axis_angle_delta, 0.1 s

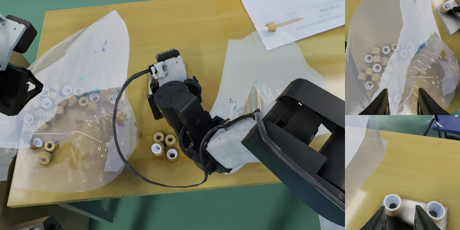R 358 65 49, 86 35 -37, 38 -92 1, 28. L 256 271 205, 44 -19 -88, -36 -93 2, 29. Camera 0 1 700, 38 6 -92, 3 -100 -5

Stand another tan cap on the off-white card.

right position: -2.2 -3.6 3.1; rotation: -0.87 0.49 -0.04 7.8; gripper: 2.8
left position: -1.4 -3.8 -2.5; rotation: 0.19 0.57 -0.80 3.1; gripper: 2.8
